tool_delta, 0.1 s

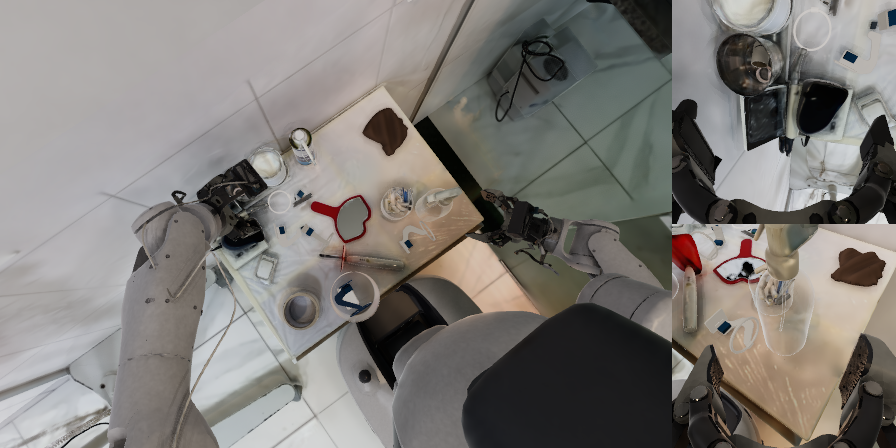R 317 862 124, -89 31 33, 35 0 94, 101. L -215 802 130, 16 92 36, 62 20 -76, 120. Camera 995, 0 99 11, 100 0 0

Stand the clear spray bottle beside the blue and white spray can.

R500500500500500500499 L501502501500500500501
